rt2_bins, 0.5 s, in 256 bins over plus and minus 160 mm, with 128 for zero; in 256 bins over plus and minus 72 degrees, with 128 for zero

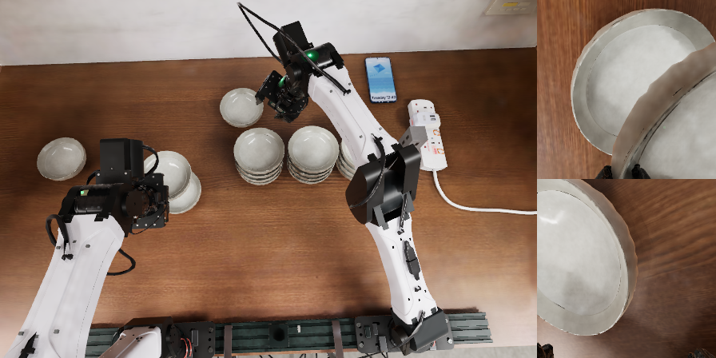R 517 16 107, 21 41 -89, -44 -77 -46, 52. L 281 251 136, 33 -1 -94, 94 0 33, 9. Camera 66 24 793, 36 0 -93, -4 -100 -1

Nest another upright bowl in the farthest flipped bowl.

0 132 133 116 128 128 128 131 128 126 115 128 127 130 255
